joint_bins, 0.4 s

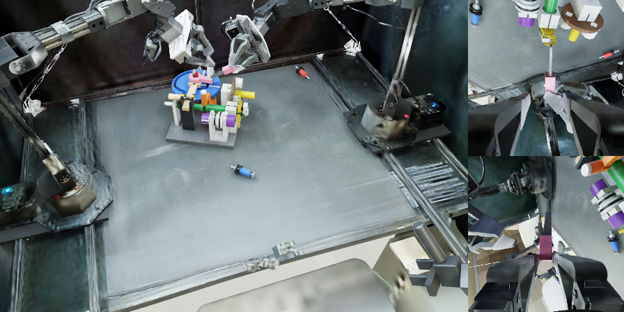R joints -40 5 14 73 68 5, 115 -18 262, -52 76 -39, -3 -48 -88, 15. L joints 24 -8 6 -19 59 -134, 116 43 299, -5 -62 -79, 96 -26 14, 34. Camera -712 228 864, 64 -19 -74, -29 -96 0

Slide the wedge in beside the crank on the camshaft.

128 128 127 128 129 129 0 127 135 129 125 121 132 142
